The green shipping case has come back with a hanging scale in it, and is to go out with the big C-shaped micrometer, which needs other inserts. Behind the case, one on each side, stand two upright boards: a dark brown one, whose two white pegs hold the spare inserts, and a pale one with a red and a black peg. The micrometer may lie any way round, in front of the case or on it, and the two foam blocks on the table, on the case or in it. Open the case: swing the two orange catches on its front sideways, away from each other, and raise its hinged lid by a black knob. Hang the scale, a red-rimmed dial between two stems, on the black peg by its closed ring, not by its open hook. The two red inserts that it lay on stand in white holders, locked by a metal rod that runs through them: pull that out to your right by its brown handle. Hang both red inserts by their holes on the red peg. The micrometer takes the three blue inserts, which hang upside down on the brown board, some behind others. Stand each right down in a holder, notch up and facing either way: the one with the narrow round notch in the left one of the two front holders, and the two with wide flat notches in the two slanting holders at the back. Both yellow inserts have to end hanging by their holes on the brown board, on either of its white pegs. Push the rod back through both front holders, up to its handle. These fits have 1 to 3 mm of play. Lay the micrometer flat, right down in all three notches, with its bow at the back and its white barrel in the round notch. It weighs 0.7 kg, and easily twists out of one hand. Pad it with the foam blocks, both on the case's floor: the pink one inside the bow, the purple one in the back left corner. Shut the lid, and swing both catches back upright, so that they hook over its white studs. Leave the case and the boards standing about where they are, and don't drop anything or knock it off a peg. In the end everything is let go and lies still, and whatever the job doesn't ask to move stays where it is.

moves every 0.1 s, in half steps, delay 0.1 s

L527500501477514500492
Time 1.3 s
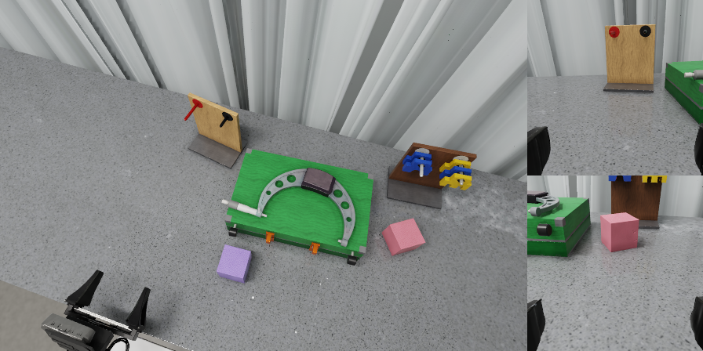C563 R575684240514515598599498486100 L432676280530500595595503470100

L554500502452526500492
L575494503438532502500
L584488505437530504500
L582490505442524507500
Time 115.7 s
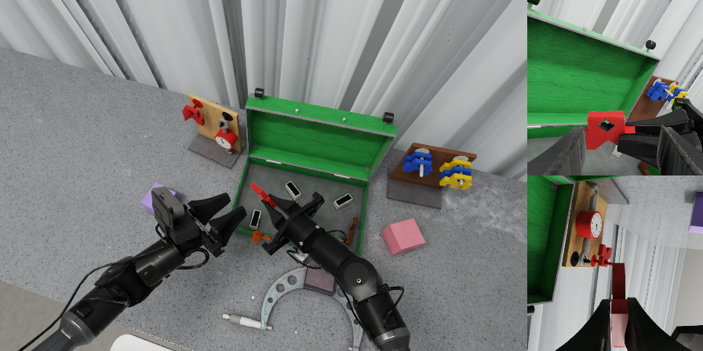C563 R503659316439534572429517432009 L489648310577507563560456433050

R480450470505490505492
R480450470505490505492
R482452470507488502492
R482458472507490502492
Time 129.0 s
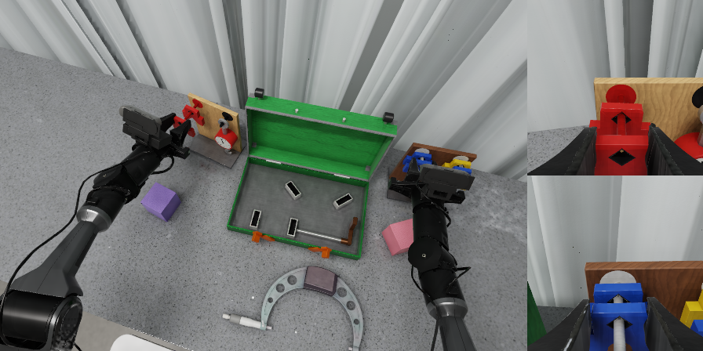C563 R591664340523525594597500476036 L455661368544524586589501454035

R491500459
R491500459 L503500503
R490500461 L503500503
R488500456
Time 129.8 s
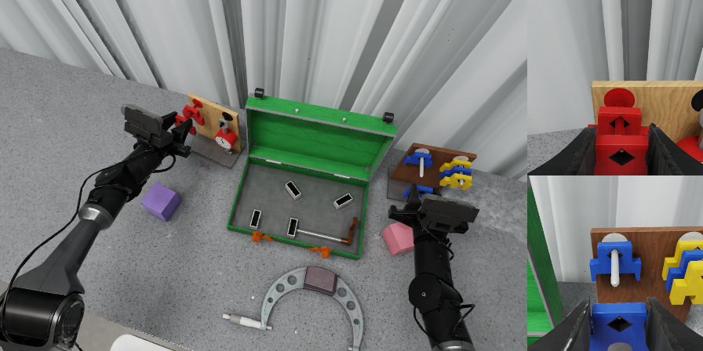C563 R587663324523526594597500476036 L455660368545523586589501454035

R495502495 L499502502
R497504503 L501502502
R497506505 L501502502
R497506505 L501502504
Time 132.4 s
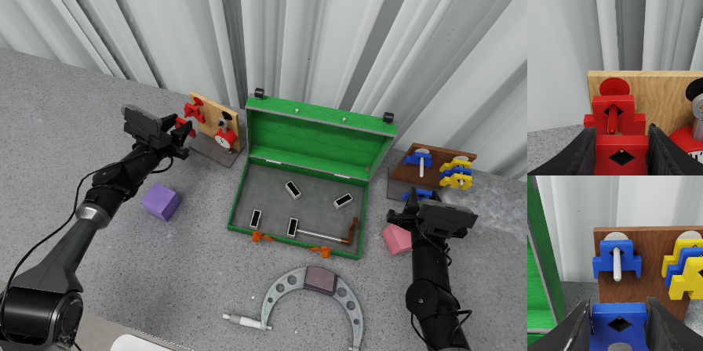C563 R587663323524525594597500476036 L455661368548525584587502450035

L489488489
L490490492
L490490492
L488488493
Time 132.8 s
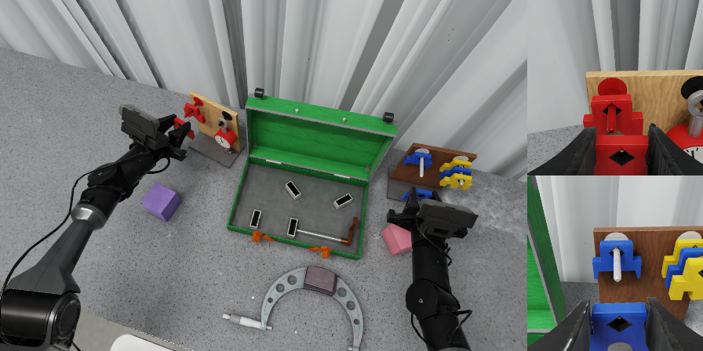C563 R587663323524525594597500476036 L455661367550525583585502448035

L488488493
L491490496
L495494497
hold
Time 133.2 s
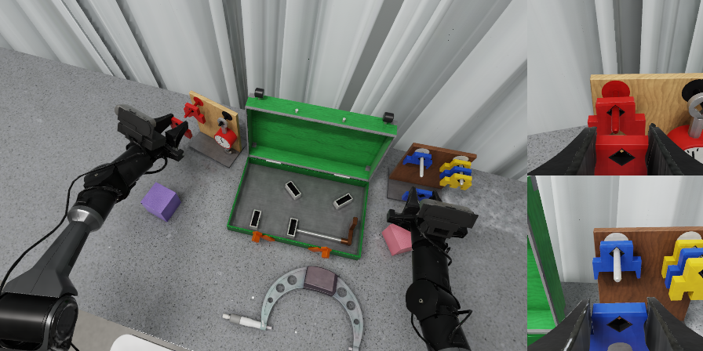C563 R587663323524525594597500476036 L453660366550524583586502448035

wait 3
L503502510
L505502519500498500490
L506502521
L506508521
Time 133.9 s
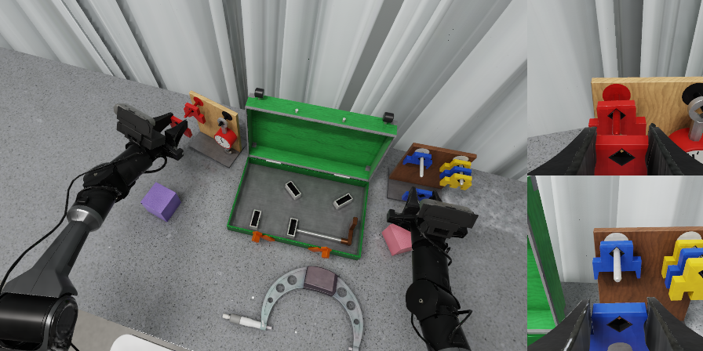C563 R587663323524525594597500476036 L453659367550523584586502448035

L503512518
L502512514
L501510510
L500510508
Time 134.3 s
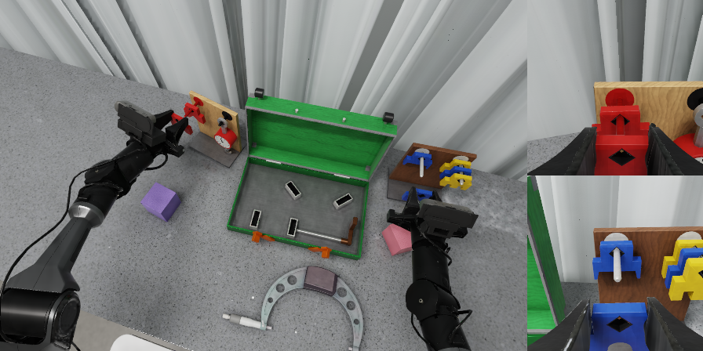C563 R587663323524525594597500476036 L453659368550523584586501449035

L500510508
L500508506
L501504504
hold
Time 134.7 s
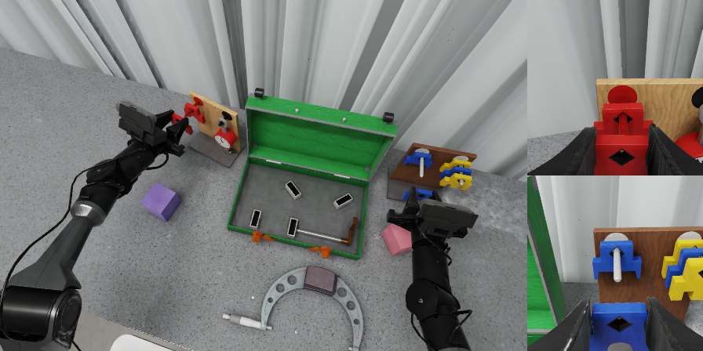C563 R587663323524525594597500476036 L453660369549524584586502449035

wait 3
L500500500
L500502500
L502502499
hold
L502502501
L502504501
hold
hold
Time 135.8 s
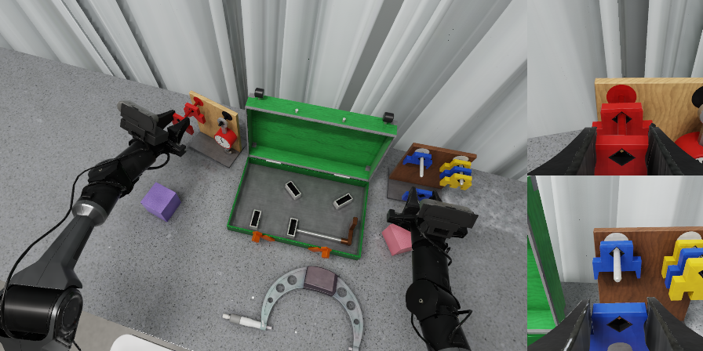C563 R587663323524525594597500476036 L454660369549524584586502449035

L502500501
hold
hold
L502500501
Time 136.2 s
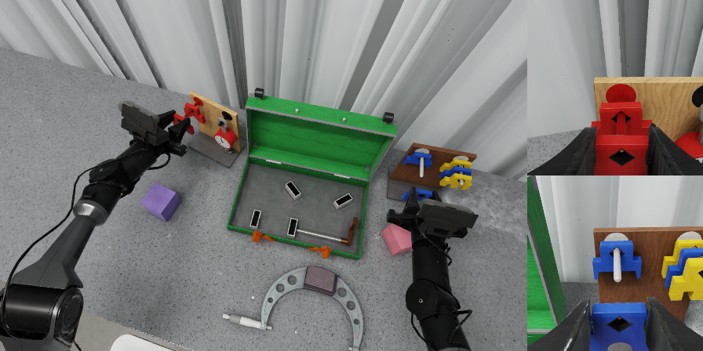C563 R587663323524525594597500476036 L454661369549524584586502449035

L501500504
L501498504
L503498503
hold
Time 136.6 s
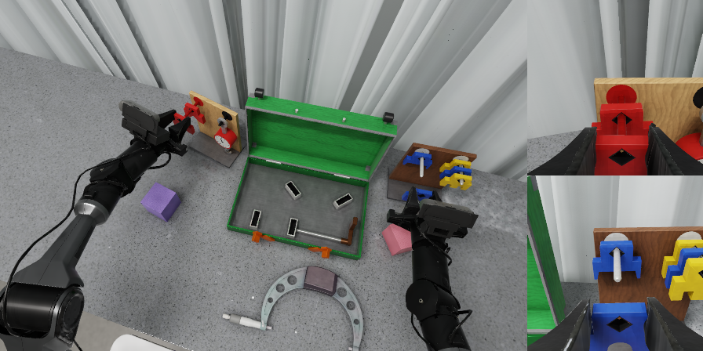C563 R587663323524525594597500476036 L454661370549524584586502450035

hold
L502500501
hold
L502500501
L501500502
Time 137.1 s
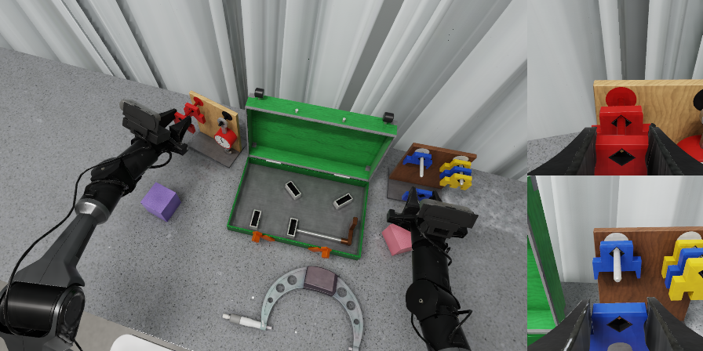C563 R587663323524525594597500476036 L455660370549524584586502450035

L501500504
hold
L502500501
L502500501
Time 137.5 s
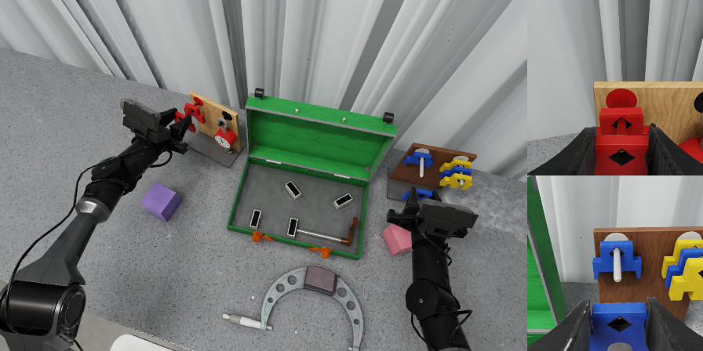C563 R587663323524525594597500476036 L455660371549523584586501450035

L503500503
hold
hold
L503500503
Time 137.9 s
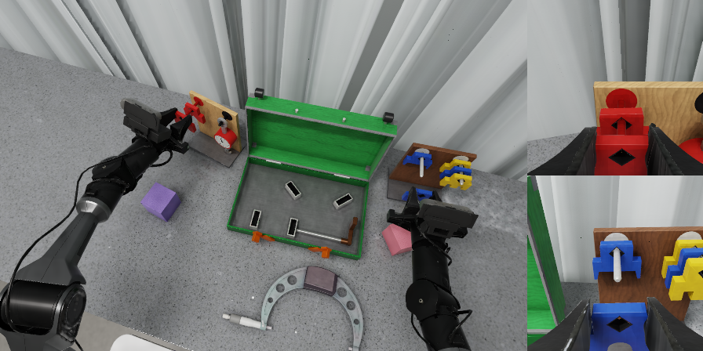C563 R587663323524525594597500476036 L455661371549524584586501450035

L503498503
L503496503
L502496501
L502496501
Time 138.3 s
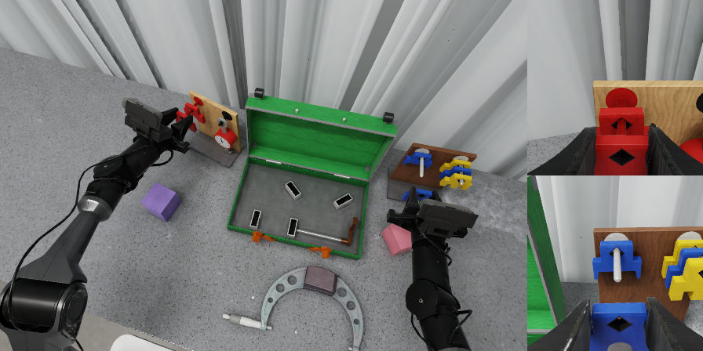C563 R587663323524525594597500476036 L455661372549524584586501450035

L502494501
L502494501
L502494501
L502494501
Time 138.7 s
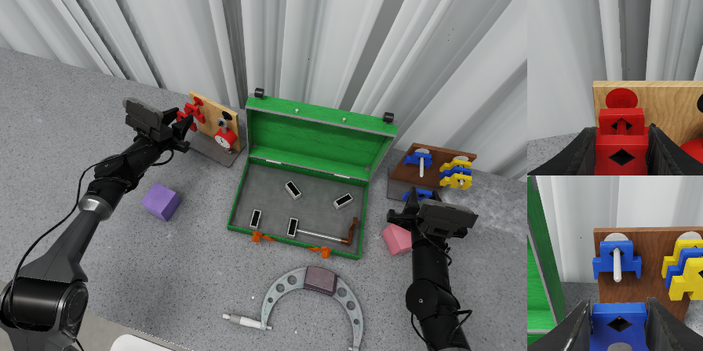C563 R587663323524525594597500476036 L455661372548524584586502450035

L501494502
L500494500
L500494500
L500494500
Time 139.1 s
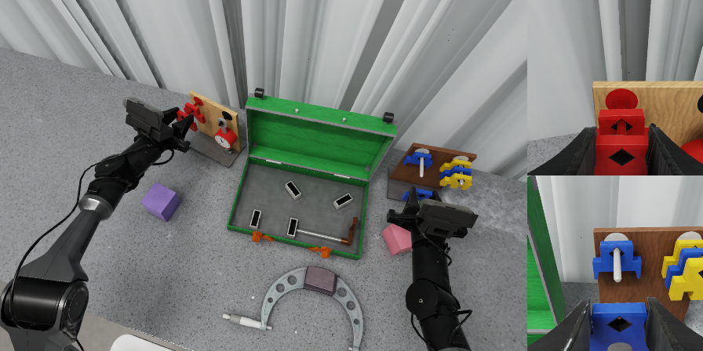C563 R587663323524525594597500476036 L456661372548524584586502450035

L500496500
L500496500
L500496500
L500496500
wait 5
R480492487505494517490 L503496505
R460484473509488535490 L507496511
R450480466512486544490 L509496512
R447476462512486546490 L511494510
R447476464512486546490 L510494506
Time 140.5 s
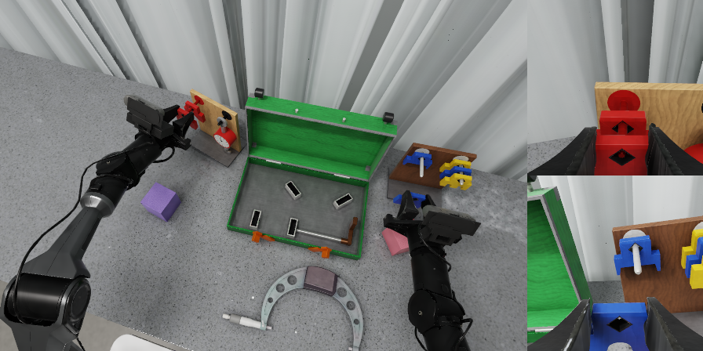C563 R581661319514524596597517481036 L456661374548524584587502450035

R447476464513486548490 L511494503
R440474460516484554490 L511496501502500499517
R433470458518482559490 L510496499502500499517
R419462453522478569490 L508498498502500499511
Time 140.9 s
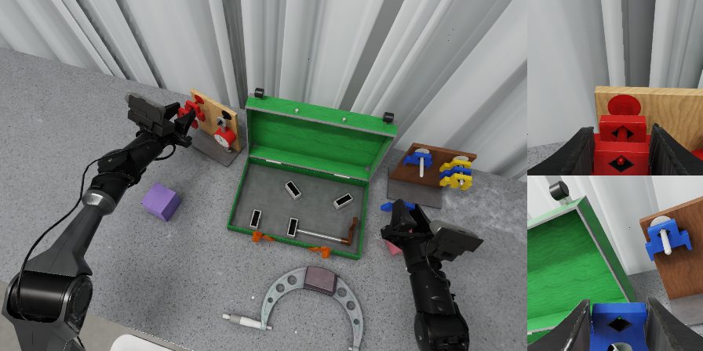C563 R573658313503521598589543488036 L457660375548523584586502450044

R410456449524476574490 L501508498
R405454447527474578490 L497512497
R407454446525474580490 L497512497
R414458450524476574490 L489508480
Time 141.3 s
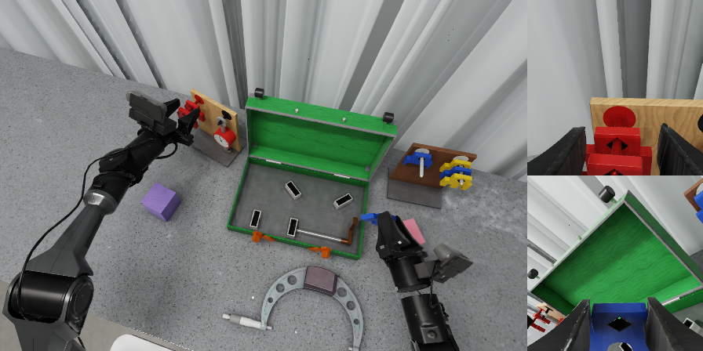C563 R562653306489510599570571501036 L458659375549522585586503450050

R426462454520478569490 L478502464
R445470465517484556490 L472496443497498497500
R462476475512488546490 L471494429495498491500
R482486486508494531490 L498490422490488470500
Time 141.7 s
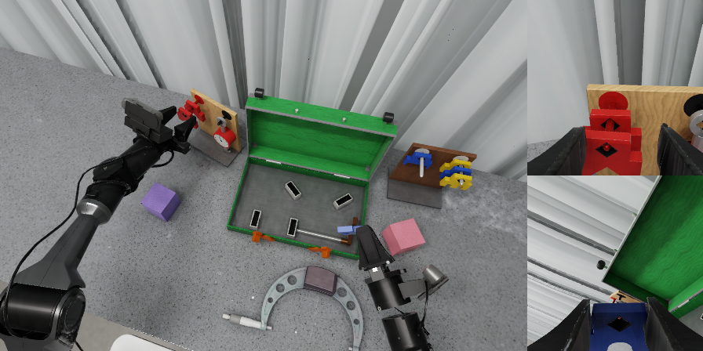C563 R546646298475491596538591518036 L456658368548523585587501450050

R495494495505498519490 L530488419483480451500
R500500500503502510490 L554488424476476440500
R500500500502502508490 L568494428469478438500
R500502500502502506490 L572496429460482436485
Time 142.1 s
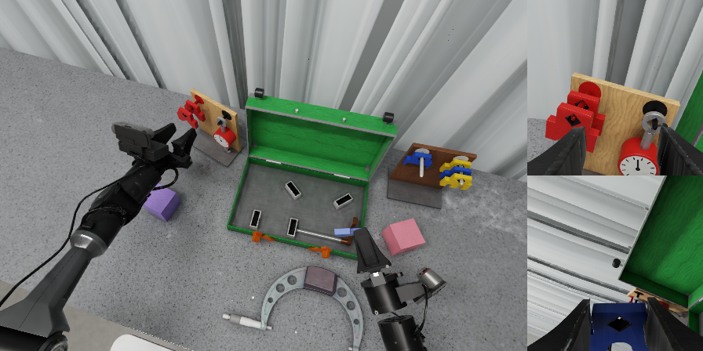C563 R545645297474487596530593521036 L459653355543518589589474462050

L575498430454486436485
L579496429448490435493
L582494428446492436500
R501504502 L580488435449492439500
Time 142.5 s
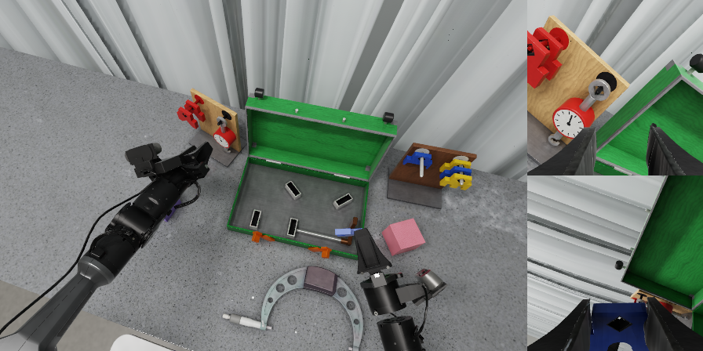C563 R545644296475486596528594521036 L471652342541528587575435485036

R499506502 L575486441452490444500
R499506504 L574486443450492445500
R501506502 L575488441450496443500
L579488440445502442500
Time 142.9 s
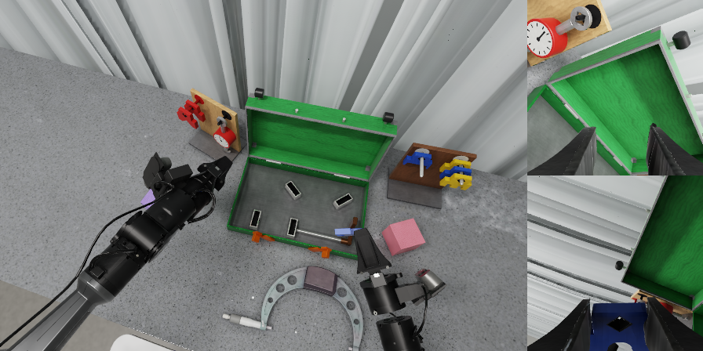C563 R545645296475486596528594521036 L483648329547539580549414514036

L583488439440504439500
L584490441437506442500
L582490441436508445500
L580492443434510447500
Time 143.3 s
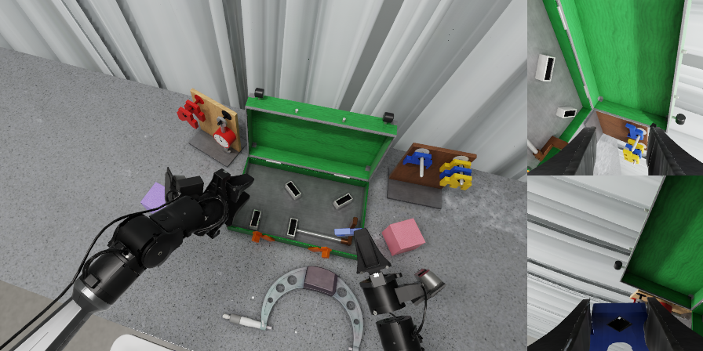C563 R545645296475486596528594521036 L495644316563546563519412545036

L581496445431510450500
L581502447426514454500
L582508449422516455500
L584510451418518458500
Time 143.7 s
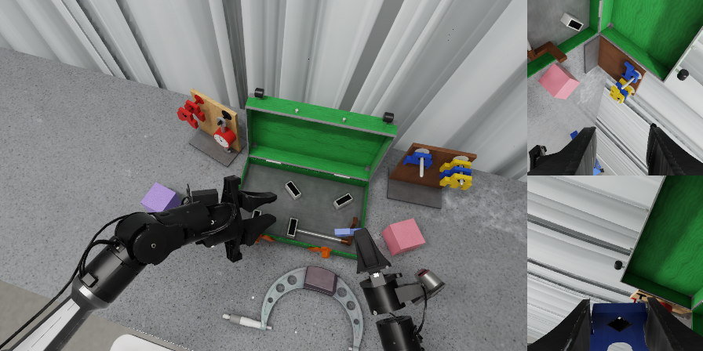C563 R545645296475486596528594521036 L505639305578544544502427569036

L585510453416520458500
L581516464427518466500
L578522473437514473500
L567526488457508485500
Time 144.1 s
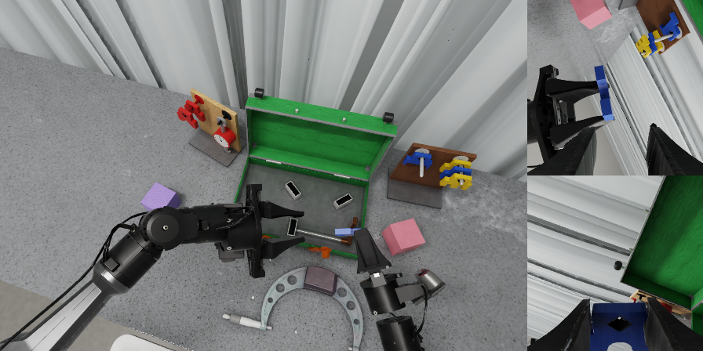C563 R545645296475486596528594521036 L518637295592535517498460592036

L556530500471504493500
L539528506479502497500
L526526512481498499500
L518522512481496499500
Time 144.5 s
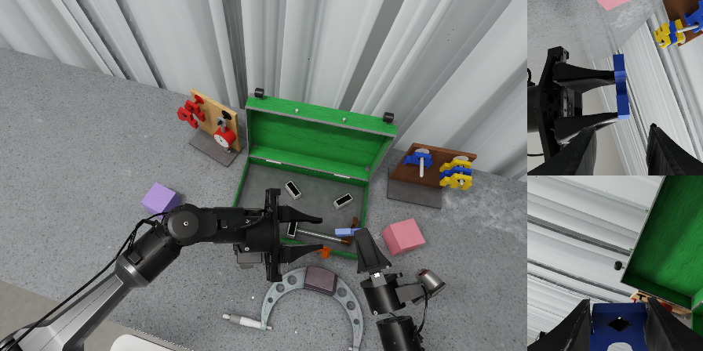C563 R545645296475486596528594521036 L525638292594532510501468595036

L513522511481496499500
L513522511481498499500
L513522511483498498500
L510518508485498500500
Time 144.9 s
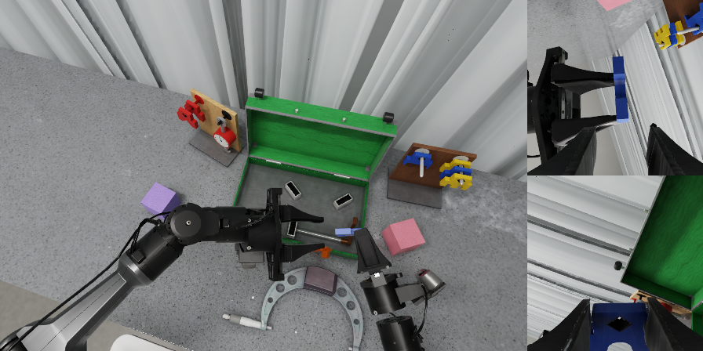C563 R545645296475486596528594521036 L526639293594532510500471596036

L505510505490498501500
L502504501
hold
hold
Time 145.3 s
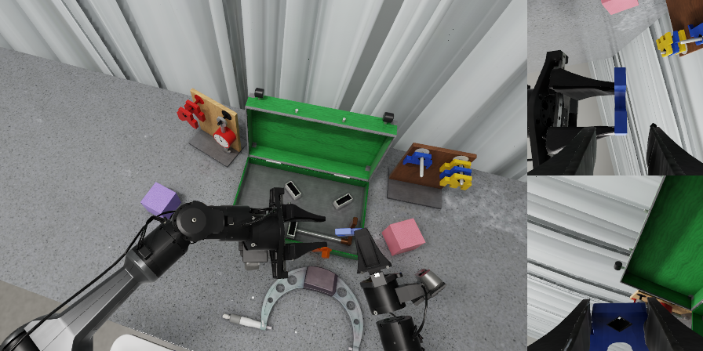C563 R545645296475486596528594521036 L527641294594532509499476597036

hold
L521506501502502499489
L542512503499502498489
L553516505499502498495
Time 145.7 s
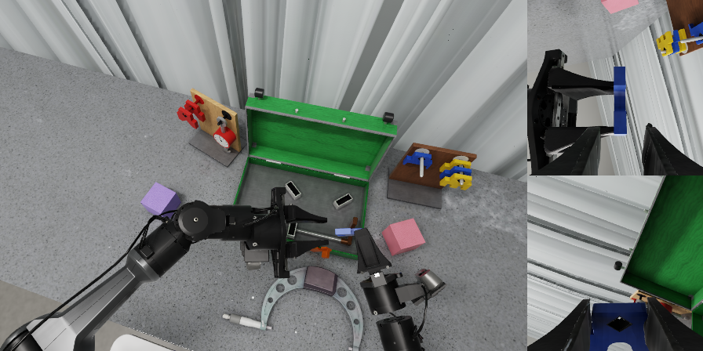C563 R545645296475486596528594521036 L529641294594532509499476597029

L553514505
L540508502
L529500501
L514496498
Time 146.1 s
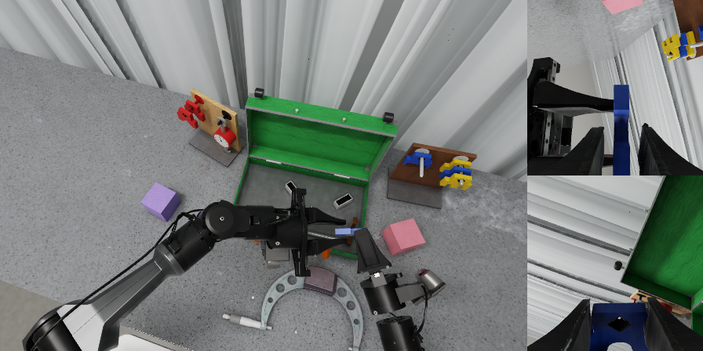C563 R545645296475486596528594521036 L537645295594532508500477597026

L505492497
L499492498
L497490497
L497490497
L497492497
L497492497
L497492497
L497492497
L498492499
L498492499
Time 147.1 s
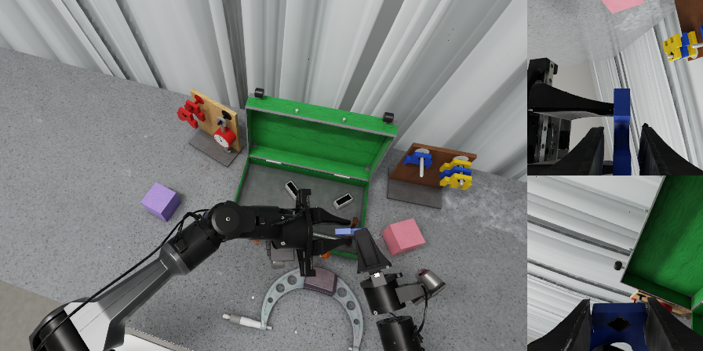C563 R545645296475486596528594521036 L539645295594532508499477597026

L498494499
L499496498
hold
hold
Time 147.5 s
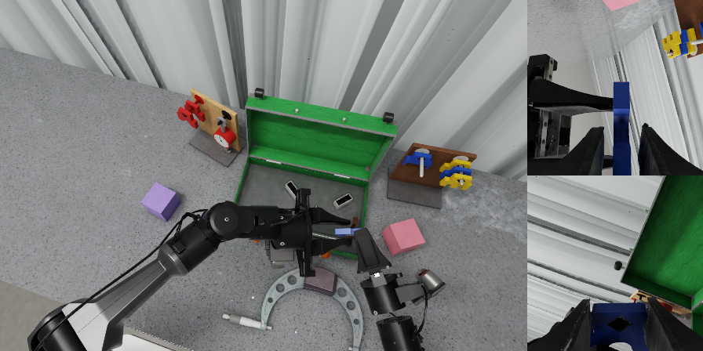C563 R545645296475486596528594521036 L538644295594532508499477597026

hold
L500500500500502500474
L500500500500502500474
L500502500500502500489
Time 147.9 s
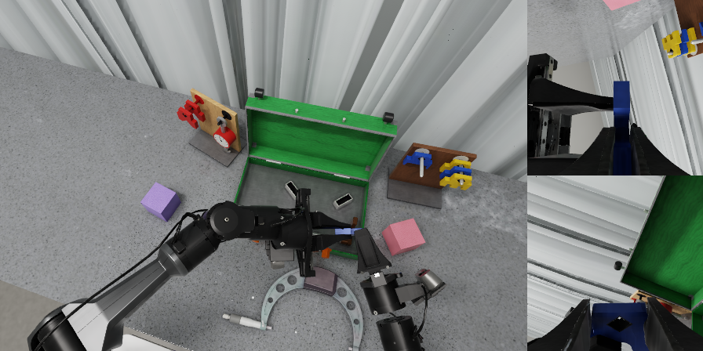C563 R545645296475486596528594521036 L538644295595532508499476597010

L500502500500502500491
L500502500500502500491
L500502500500502500491
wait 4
R498500501500500500517
R498500501500500500517
